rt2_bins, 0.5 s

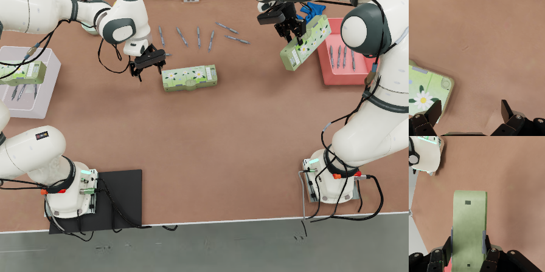R 479 -415 217, -48 -45 -75, 57 50 -66, 48. L 414 199 112, -25 -1 -97, -42 90 10, 89. Camera -247 -3 1105, 35 -2 -94, -5 -100 0

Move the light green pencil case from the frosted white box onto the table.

0 124 142 122 127 128 161 232 135 172 137 135 140 149 0
